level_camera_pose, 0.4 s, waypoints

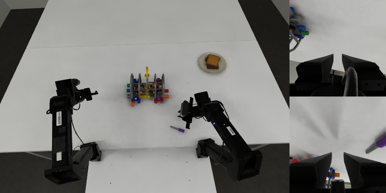R 178 872 369, -56 80 23, -24 10 -97, 24. L -309 734 432, 13 75 65, -98 20 -4, 19. Camera 908, -2 87 49, 100 2 0
R545718342444580523476510403024 L423683358513575565402520496019

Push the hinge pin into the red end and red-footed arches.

R550716321452587496461475411024 L423684358513575565402520495020
